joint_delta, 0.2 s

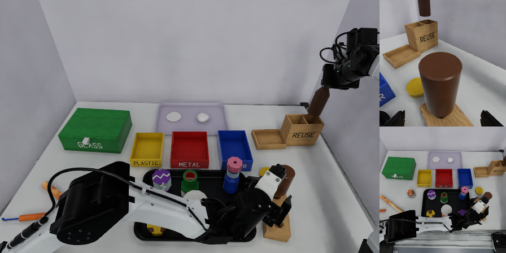R joints -5 110 109 -42 3 4, 534 -454 267, 72 -11 -68, 17 99 1, 24. L joints -81 140 99 23 -34 -11, 206 -224 125, 68 -69 -24, -71 -70 0, 78. Camera -169 5 677, 75 0 -66, 1 -100 1

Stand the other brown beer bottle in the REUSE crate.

R501504500491505497476 L498499499492496493499
